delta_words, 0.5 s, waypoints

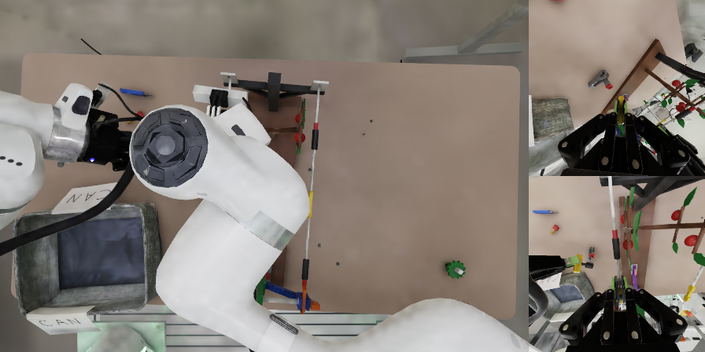R -87 636 20, 0 100 -3, 100 0 -6, 18. L -215 717 56, 67 73 -12, 69 -56 46, 11. Camera 852, -2 100 2, 100 2 0

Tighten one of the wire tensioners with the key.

R right 0 close 18 L up 11 near 10 tipnear 19 ccw 11 tipright 2 close 11
